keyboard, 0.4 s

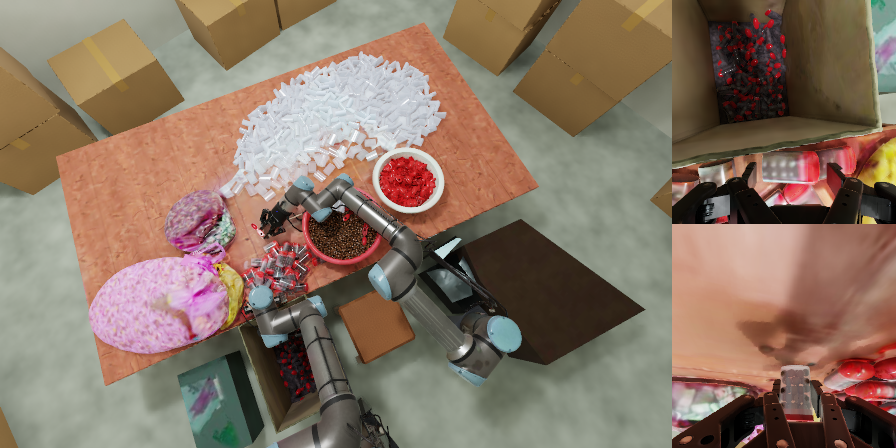R -320 1315 358, -64 57 -52, 64 1 -77, 36. L -301 1315 45, -20 98 -7, -93 -21 -32, 78. Camera 1349, 0 96 29, 100 0 0

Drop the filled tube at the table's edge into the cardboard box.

R> x25 L> a1 f3 s1
